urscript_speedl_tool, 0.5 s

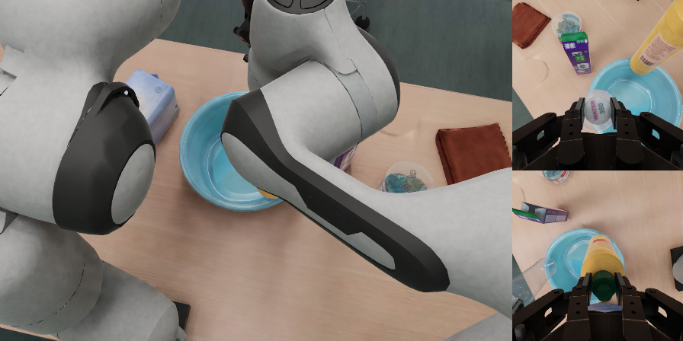R 27 715 353, -4 100 4, -46 1 -89, 27. L 43 763 532, 28 90 -33, -77 0 -64, 29. Camera 1061, 0 92 38, 100 0 0

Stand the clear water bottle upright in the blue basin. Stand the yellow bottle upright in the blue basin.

speedl(in_tool([-0.041, -0.031, 0.121, 0.02, 0.00, 0.20]), a=5) # right
rq_move(254) # right
speedl(in_tool([-0.069, 0.101, 0.072, -0.02, -0.01, 0.04]), a=5) # left
rq_move(254) # left
